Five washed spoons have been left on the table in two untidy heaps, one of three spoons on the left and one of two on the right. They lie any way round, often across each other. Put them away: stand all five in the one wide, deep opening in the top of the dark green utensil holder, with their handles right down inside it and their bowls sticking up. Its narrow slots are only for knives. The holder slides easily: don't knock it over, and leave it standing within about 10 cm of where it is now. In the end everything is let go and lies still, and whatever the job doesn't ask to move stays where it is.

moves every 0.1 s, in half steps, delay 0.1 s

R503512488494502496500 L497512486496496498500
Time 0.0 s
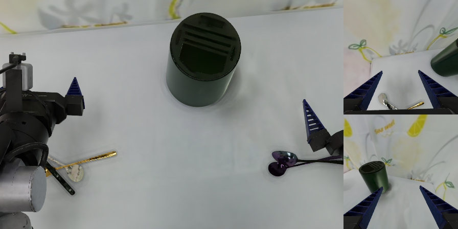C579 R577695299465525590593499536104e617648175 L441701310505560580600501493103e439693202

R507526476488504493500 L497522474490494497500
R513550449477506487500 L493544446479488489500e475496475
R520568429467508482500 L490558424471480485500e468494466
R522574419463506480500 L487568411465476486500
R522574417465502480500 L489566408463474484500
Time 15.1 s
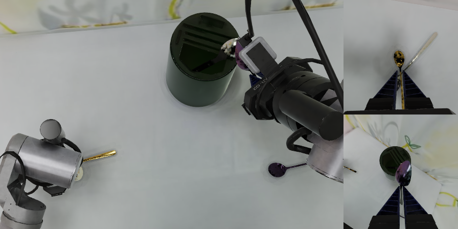C579 R540689306473580553576485563010e613647248 L433754269479598503481493598016e426689205

L500502500500500500484
L500502500500500500484
L500502498500500500494
L500502498500500500494
L500502498500500500494
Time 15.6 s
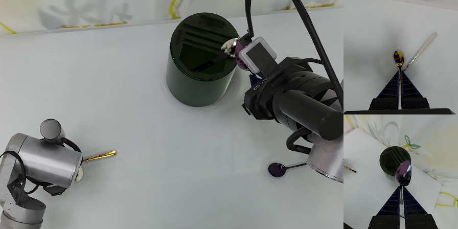C579 R540689306473580553576485563010e613647248 L433754269479598504481492598007e426689205

hold
R488482509502502504490 L502488500502500500494
R475464517504504508490 L504474502504498502494
R452438534517506527490 L517452521522498507494
R434418547530506545490 L530438539539498510494
R434422541539504552491 L557434553549508512494e507504474
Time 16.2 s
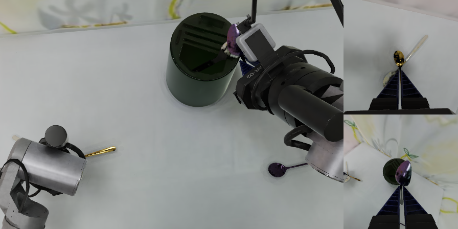C579 R532679311464570561580490559010e611650248 L435747272475596513480481596007e426689204

R438432533543502554491 L567434567555516515494e511506477
R447456515543502552491 L573436566551526519494
R452470502543502550491 L575438564543532522494
R469530490526502531491 L575434566535538524494
R487580489511504513491 L571430566531542528494e513504527
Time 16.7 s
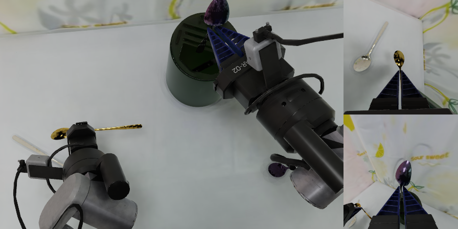C579 R517664318444518581583504556010e608671229 L451730289468575558505440580007e429690202

R496592492500502506491 L569426565526544533494e514502533
R498590494 L569428559520544535494
R502578500 L567420559520546539494
R500574498 L565418555518546541494
R500568498 L565416553516546541494e503486556
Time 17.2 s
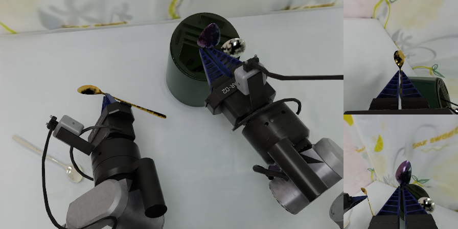C579 R516684317444513582583507556010e602680213 L469711304477551583555437554007e430689213

R500566498 L563414549516544543494e503484552
R500556500 L548432536514532531494
R500548498 L535450524511524521494
R500538498 L517474511505512512494
R500534498 L506488504
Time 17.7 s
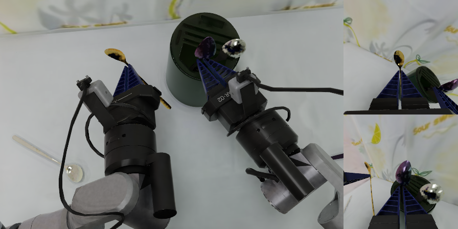C579 R516698317444514582583507556010e598683208 L480696313490537592585454527007e429685224

R500518500500502498521 L502496500
R500506500500502498521 L504494500
R500500500500500500515 L504494500
L502496502
hold
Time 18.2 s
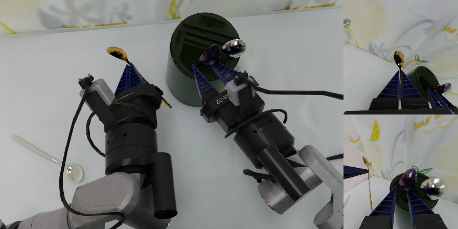C579 R515701317444514582583507555029e596684207 L481695314491537593585455526007e429685225

hold
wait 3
R511498483
R522498467500500498500
R547500442499500486500 Le503506490
R566504423499502476500 Le505506488
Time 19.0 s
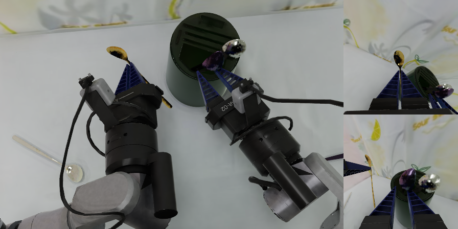C579 R519701312445516582583505555029e599681203 L481694314491536593585455526007e429685225

R572526426494500454512 L498504498
R571544434489498438512
R558550449485494435507
R546558460481490435500
R539556470481484437500
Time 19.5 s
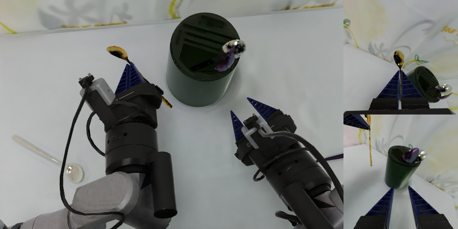C579 R538712295459548578575470558041e612669198 L481695314491536593585454526007e430686224

R537560470477482439500
R538558468473478441500
R540556466471476443500
R548552462469474445500
R552550455465470450500
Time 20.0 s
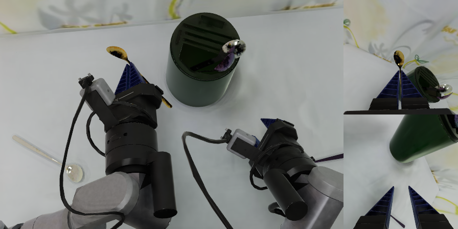C579 R548727287481579558543454577041e615667216 L481695314491536593585455526007e430686224

R562542453462466454500
R567536449460464458500 Le503506490
R572528450462462464500 Le503506490
R576526450460460470500
R557526469473472481500
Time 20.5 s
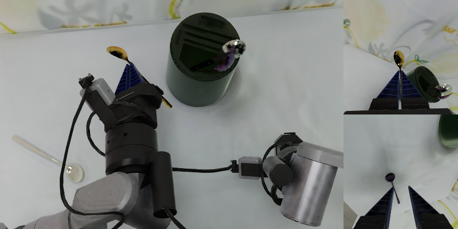C579 R566739271506598519492482598041e615662231 L481695314491536593585454526007e431686223

R535528486485486489500
R514518491494494496500
R502504498
hold
hold
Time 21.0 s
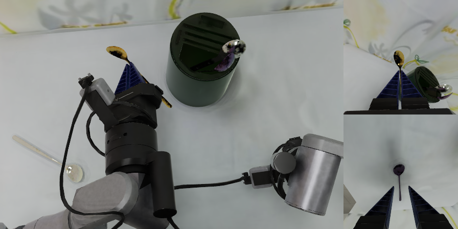C579 R572744268512599510481492598041e616659232 L481695314491536593585455526007e431686223

hold
R502506500498500498481
R502510500496500498481
R500510498498500498489
R500510498498500500500
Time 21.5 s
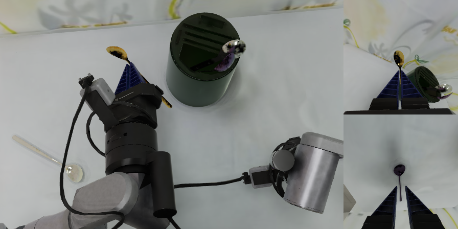C579 R572745267512599509481494598023e616659233 L481695314491537593585455526007e431687223

R500512498496500500500
R500508500
R498508498498500498500
R498512498496500498500e493498514
R500510500e497496514
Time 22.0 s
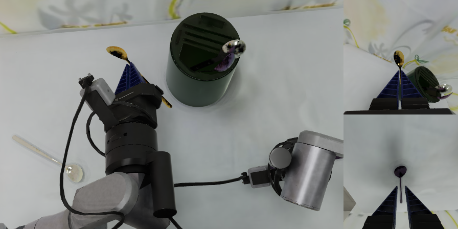C579 R572747267513599506482496598023e615661233 L481695314491536593585455526007e431687223

R502508502
R500512498496500498500
R500510498
R500508502
R500510500
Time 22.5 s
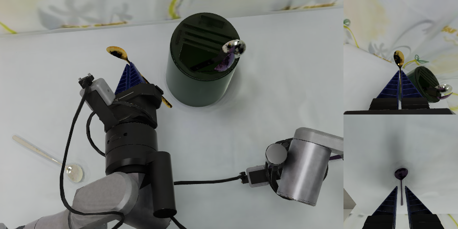C579 R572750267514599504482499598023e614661235 L481695314491536593585455526007e431687223

R498510500
R498512498
R498514498
R498512498
R500508500
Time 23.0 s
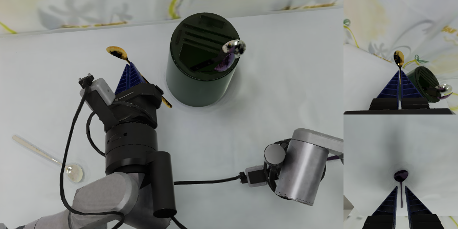C579 R572752267514599504482499598023e613662235 L481695314491536593585455526007e431687223

R500508500
R498510498
R498510498
R498510498
R500500500
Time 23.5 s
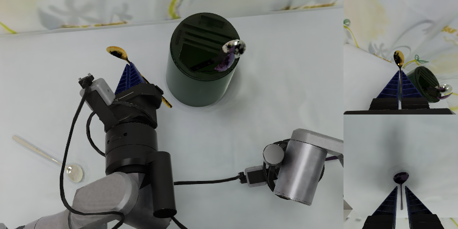C579 R572754267514599504482499598023e612663235 L481695314491536593585455526007e431687223

hold
R500498500
hold
R500500500500500500478
R500500502500500500478
R500500502500500500491
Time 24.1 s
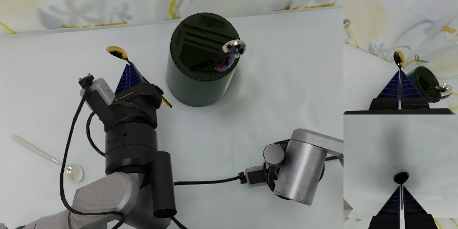C579 R572754267514599503482499598010e612663235 L481695314491536593585455526007e431686224

R500500500500500500491
R500500500500500500491
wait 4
L514482507502506504494
L527464515502510508494
L551436521509528522494
L569420525516544535494
L575418516526548539494
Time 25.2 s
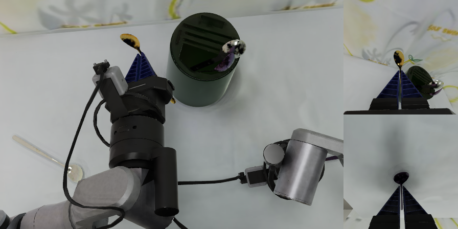C579 R572754267514599503482499598009e612663235 L489686317501532595593465511007e431683229

L575424508534548538494
L576436500538546538494e469468524
L576440500544542538494e475472519
L576454498550538534494
L576462498554536529494
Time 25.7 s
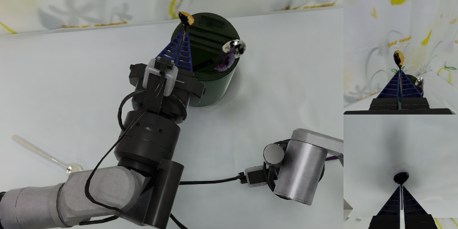C579 R572754267514599503482499598009e612663235 L509666319535503594594504465007e424675238

L556510499539526520494
L534548504527516513494
L514582503510506507494
L500592504
L498588502
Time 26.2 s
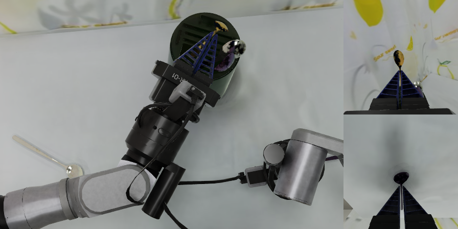C579 R572754267514599503482499598009e612663235 L520672319551483584585527454007e423676236

L498580502e518528469
L498572502e519524475
L494568504
L496558502
L498552500
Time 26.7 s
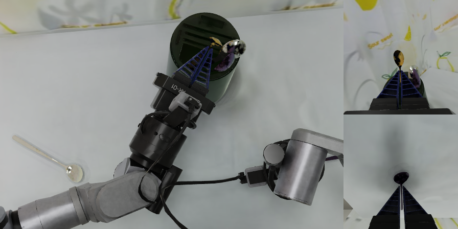C579 R572754267514599503482499598009e612663235 L520690319551483585585527454007e428682230

L498540500
L500534500
L500520500500500500525
L500508500500500500525
L500502500500500500517
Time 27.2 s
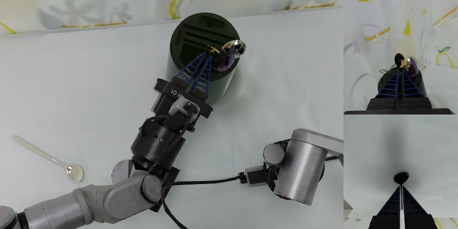C579 R572754267514599503482499598009e612663235 L520698319551484585585527454020e430683230

hold
hold
hold
hold
R498486502
R496472502502502500491
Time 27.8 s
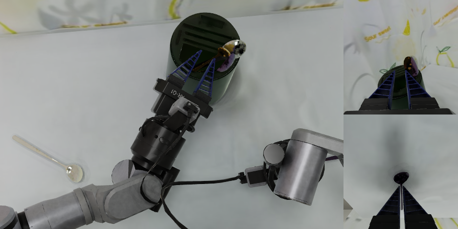C579 R572754267514599503482500598009e612662235 L520698319551484585585527454030e429683229

R479446515508508504491 L489504483
R463428522512514507491 L478506467
R442418539519526517491e501478524 L451524448490498495500
R428418546523534525491e497482526 L433534439482494491500
R421418552524538531491 L418556470465482484513
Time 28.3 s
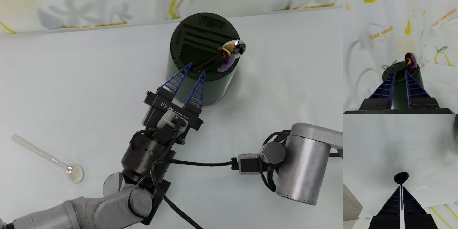C579 R565740271509599509495491599009e613660238 L515699313550485585585525454030e425683225

R418420548522542537491 L414568504453470478513
R419420552518542541491 L413566522453460482507
R420420550514542545491e500492508 L419564524455454486500
R425416552515542549491e506490502 L422558510457452486500
R429412552513540551491 L418556496457450486500
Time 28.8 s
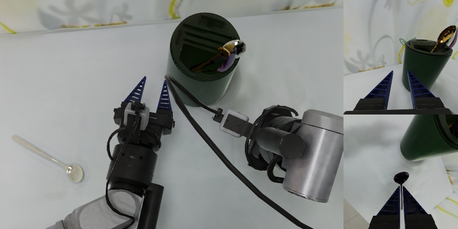C579 R542717285479593531544481588009e612659241 L491719313518519596598495482042e423686214

R432412549509538554491 L413552476459448488500
R434410549507534556491 L410544462461446488500
R452428538506526544491 L409542445463448486500
R469448526506518530491 L409534435465450484500e526514459
R485476511503508516491 L408530427467450484500e520512455
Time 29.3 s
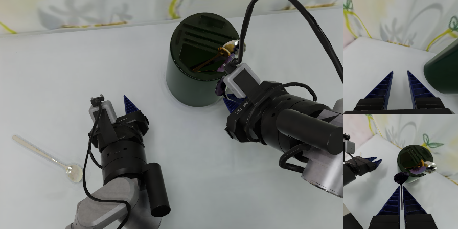C579 R527696297453575547573502569009e612661238 L467732303478554581593486534042e430690208

R496494502 L410526422471450483500
L416522420475452483500
L418520416475452483500
L420520416477454483500
L422520418481454483500
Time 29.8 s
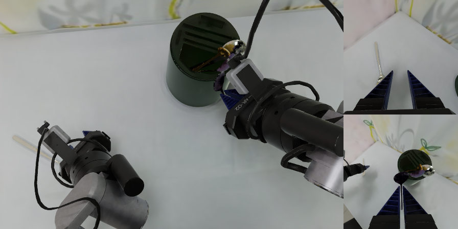C579 R526694298451572549574505567009e611663237 L445739282459577549567488574042e433692199

L445522441487468489500e510502463
L468522468494482494500e513502475
L487514485496492498500
L494506494
hold
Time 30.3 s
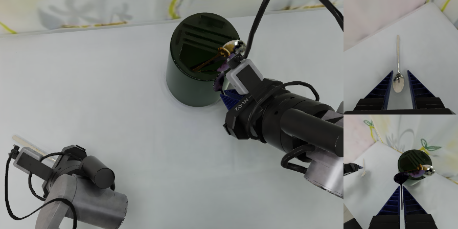C579 R526694298451572549574505567009e611663237 L435744271456583534549491586042e434692193

hold
hold
L498504500498500498480
L498510500496500498480
L498508500496500500489
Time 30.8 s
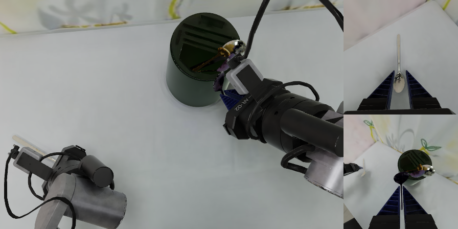C579 R526694298451572549574505567009e611663237 L435745271457584533549492587029e434692193

L500508500496500500500
L498512500494498498500
L498510498
L496508500496500500500
L498510498494500500500
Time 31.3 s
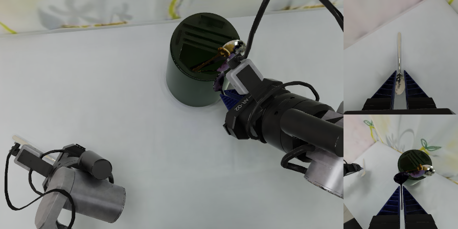C579 R526694298451572549574505567009e611663237 L435747271457585529549495587023e435692195

L498508500
L498510500496500498500
L498512500494500498500
L498508500
L500508500
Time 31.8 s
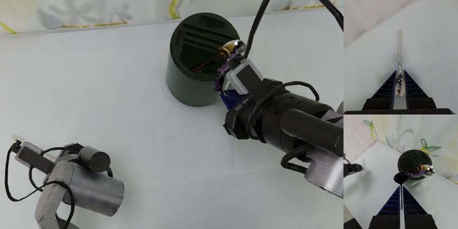C579 R526694298451572549574505567009e611663237 L435750271457587525549499587023e435692197

L500512498e488498507
L500512498e488496507
L498510500
L500510500
L498510500
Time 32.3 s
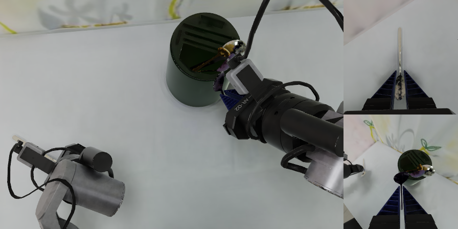C579 R526694298451572549574505567009e611663237 L435752271458587525549499587023e434692197

L498510498
L500508498
L500508498
L500508498
L500508498
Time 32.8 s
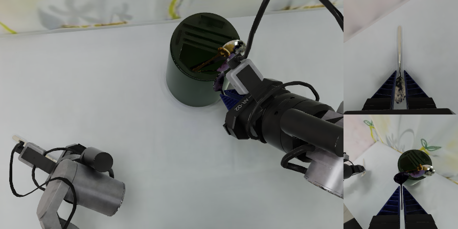C579 R526694298451572549574505567009e611663237 L435754271458587525549499587023e434692197

L500510498e490498504
L500500500
L500500500500500500500
hold
hold
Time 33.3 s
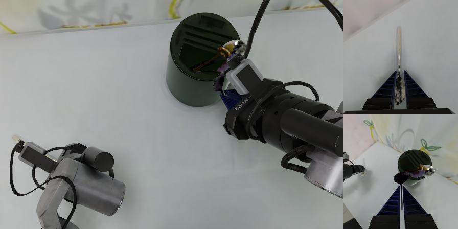C579 R526694298451572549574505567009e611663237 L435754272457587526548498588023e433692198

L500502498500500500478
L500502498500500500478
L498500498500500500491
L498500498500500500493
L500500498500500500493
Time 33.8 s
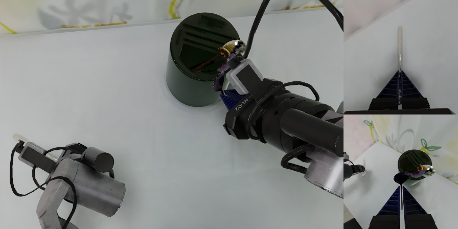C579 R526694298451572549574505567009e611663237 L434754272457587526548498588008e433692198

L500500500500500500493
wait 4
R489480511502502504491 L502486500
R479462521504504508491 L502472502502500498493
R466428542517512529491 L517444515511500487493
R461404556528520547491 L527422525517498479493
R467398554539520550491 L546408538526498465493
R472398549548520548491 L561404549532496452493
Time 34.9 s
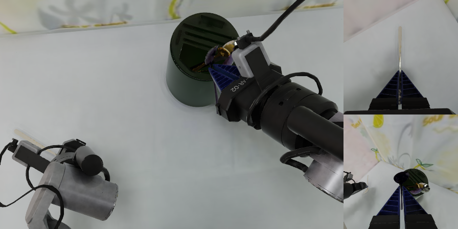C579 R518677308442549565578512561009e607668234 L440742275468589533547485587008e432692197

R484424537552522533491 L567406551529494448493
R489448525553522519491 L569408553525492447493
R488514509535516510491 L569408555519492445493e498500536
R492574500514510503491 L567406557515492445493e489496551
R496596498 L563406557509494449493
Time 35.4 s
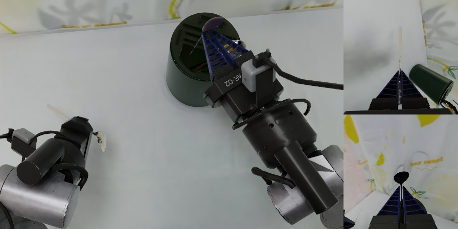C579 R516662317449503586586506551009e593685214 L458721285507587549527451583008e434692199

R494590498 L567408555505494450493
R496582500 L569408553499494450493
R496578498 L569410551495496450493e500482578
R496572498 L571408553492496452493e490474581
R496570498 L567412551488496457493
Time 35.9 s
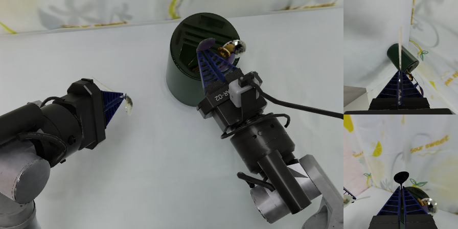C579 R515684317450502587587505549009e587688201 L479695299547572551494445583008e438690219

R496560500 L573410548484498457493
R496552498 L574412546478498457493e516460581
R496540498 L577414548474498459493e508452580
R498534498 L577420548470498463493
R498520500500500500521 L564438537475500471493
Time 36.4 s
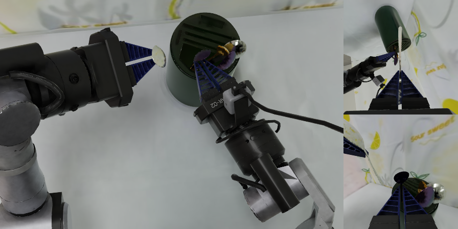C579 R514697317450502587587505549009e584689198 L498673312571558539474471592008e442681238

R498510500500500500521 L547456528481500479493
R498502500500500500516 L523478515490498491493e487482517
L508490504e476492505
R511502483
R522500467
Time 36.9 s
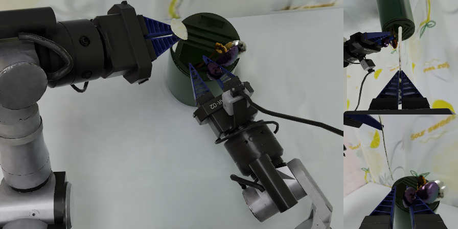C579 R514699316450502587587505549030e585688196 L506666316578554533470485594008e443674246

R556502449500496500500
R581500440502494502500 Le458492498
R606506453504494502500 Le448490499
R617506468506490504500 L498506500
R622512492504488502500
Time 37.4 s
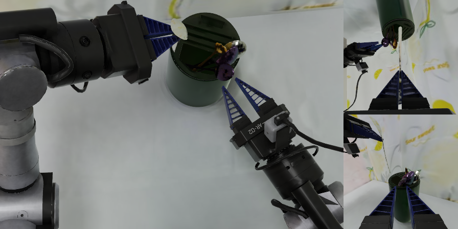C579 R533698304446498584584506554030e599678188 L506666316577554533470484594008e438673246

R619512508504486502500 Le462490498
R587508514504486502500 Le456488498
R559510513502490500500 L500504498
R524506507 L502502498
R506506504
